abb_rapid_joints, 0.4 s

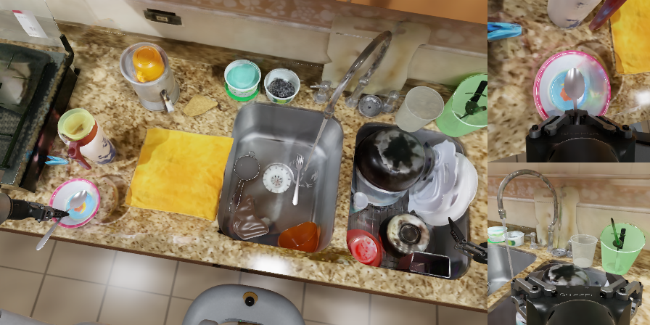R joints -92 55 83 109 29 -31 -58, 418 -474 423, 90 34 -29, 36 -93 2, 102. L joints 84 40 23 -90 -107 13 52, 276 552 292, 18 -35 -92, -13 -94 33, 7. Camera 162 33 1265, 33 5 -94, 16 -99 0
T_ROB_R: MoveAbsJ [-92.4,54.5,83.0,109.3,29.1,-31.4,-57.8], vmax, fine, tool0;
T_ROB_R: g_MoveTo 101.8;
T_ROB_L: MoveAbsJ [84.0,39.9,23.2,-90.4,-106.7,13.4,51.6], vmax, fine, tool0;
T_ROB_L: g_MoveTo 7.3;

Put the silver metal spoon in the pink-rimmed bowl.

T_ROB_L: MoveAbsJ [84.6,38.8,22.8,-90.1,-106.5,13.0,50.7], vmax, fine, tool0;
T_ROB_L: g_MoveTo 0.0;
